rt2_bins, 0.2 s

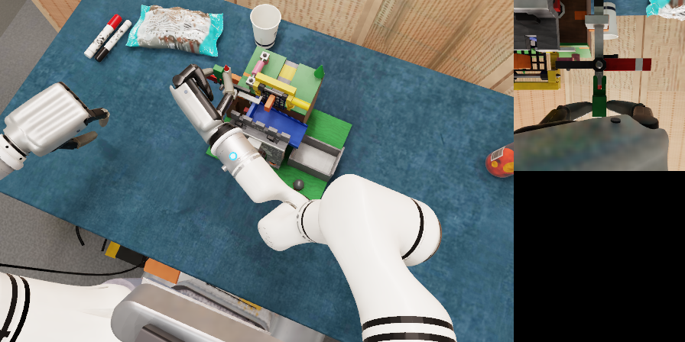R 436 159 223, 98 -4 -18, 4 100 0, 16, tips -4 76 124, -2 118 130, -9 86 77, -27 86 72, -46 90 69. L 259 328 185, 34 -16 -92, 84 -39 38, 16, tips -1 75 133, 0 117 140, 10 86 85, 28 87 81, 46 93 78. Camera 132 -46 767, 28 11 -95, 39 -92 0

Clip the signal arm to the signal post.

0 129 128 125 124 133 124 255 128 128 128 128 128 128 128 128 128 128 128 128 128 128 128 128 128 128 128 128 128 195 128 128 128 128 129 128 128 128 128 128 128 128 128 128 128
